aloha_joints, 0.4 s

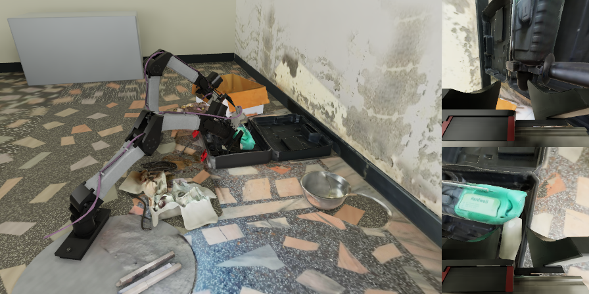R joints 53 150 134 -18 12 18, 433 217 89, 65 51 -56, 53 -84 -14, 62. L joints 41 98 61 -18 49 106, 384 502 129, 78 -32 -53, -62 -30 -72, 65. Camera 523 -958 729, -12 87 -48, 99 13 0
[0.716, 1.703, 1.058, -0.310, 0.861, 1.848, 0.75, 0.922, 2.622, 2.334, -0.318, 0.215, 0.318, 0.72]

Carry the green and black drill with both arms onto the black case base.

[0.728, 1.744, 1.035, -0.344, 0.775, 1.858, 0.73, 0.915, 2.614, 2.336, -0.336, 0.179, 0.342, 0.73]
